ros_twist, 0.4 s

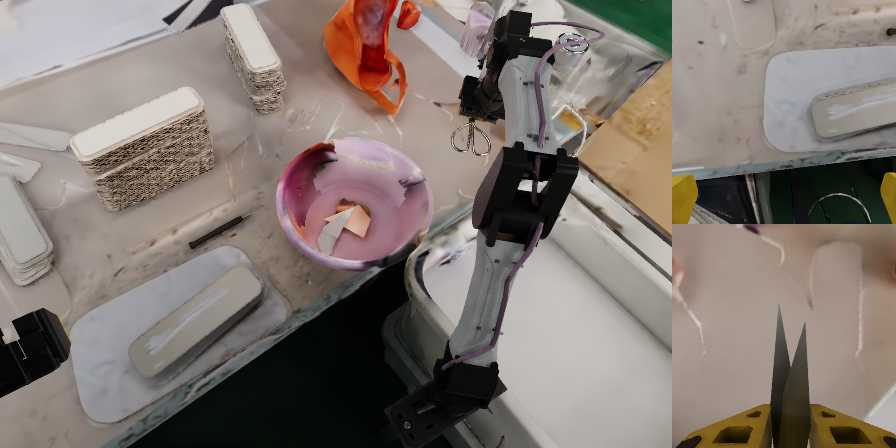R 426 -563 164, 34 -23 -91, -68 -73 -7, 17. L 274 278 312, 47 0 -88, 3 -100 1, 94. Camera 9 22 811, 42 -27 -86, -48 -88 4

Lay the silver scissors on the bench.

right_twist: {linear: {x: -0.010, y: -0.022, z: -0.184}, angular: {x: 0.16, y: 0.14, z: -0.51}}
right_gripper: {position: 0.000}
left_twist: {linear: {x: 0.000, y: 0.000, z: 0.000}, angular: {x: 0.00, y: 0.00, z: 0.00}}
left_gripper: {position: 0.094}
